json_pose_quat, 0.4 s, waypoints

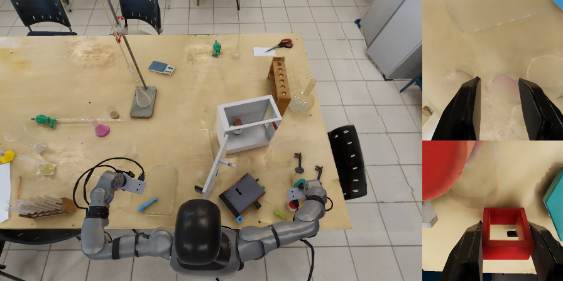R 204 -450 23, 2 -26 -96, 100 7 0, 38. L 238 311 153, 28 -4 -96, -91 32 -27, 33. Camera -12 -25 1024, 44 1 -90, 0 -100 -1
{"right": {"position": [0.204, -0.450, 0.023], "rotation": [0.099, 0.675, 0.726, -0.088], "gripper": 0.038}, "left": {"position": [0.238, 0.311, 0.153], "rotation": [0.103, -0.574, 0.807, -0.095], "gripper": 0.033}}

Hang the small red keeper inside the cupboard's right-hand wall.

{"right": {"position": [0.204, -0.451, 0.024], "rotation": [0.102, 0.674, 0.726, -0.090], "gripper": 0.026}, "left": {"rotation": [0.104, -0.575, 0.806, -0.096]}}
